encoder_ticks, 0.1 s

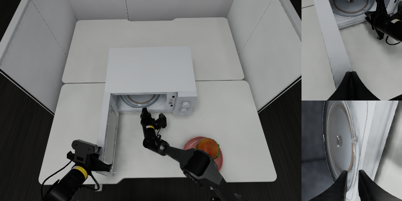R joints 52 135 -86 73 -39 40, 467 57 83, 90 17 -41, -40 -7 -91, 14. L joints -34 40 -42 19 48 -21, 221 227 281, 68 -22 -71, -31 -95 -1, 0. Camera 58 17 995, 46 1 -89, -2 -100 -2
2637,3583,1067,2876,1602,2503,14,1664,2501,1569,2263,2594,1812,0

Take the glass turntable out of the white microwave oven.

2629,3594,1054,2875,1607,2492,15,1646,2509,1538,2261,2628,1812,0
